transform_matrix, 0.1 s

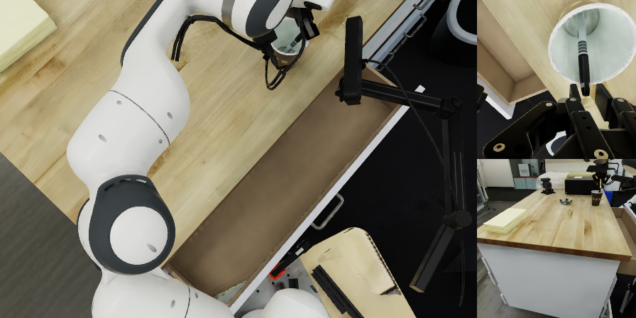R 546 -368 327, -3 -30 -95, 99 -11 0, 24. Camera 139 -9 1207, 23 -11 -97, -44 -90 0
matrix: 0.102 0.994 -0.034 0.546 0.947 -0.108 -0.304 -0.368 -0.306 -0.001 -0.952 0.327; gripper: 0.024

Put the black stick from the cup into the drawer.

matrix: 0.110 0.993 -0.032 0.546 0.944 -0.114 -0.309 -0.372 -0.311 0.004 -0.951 0.319
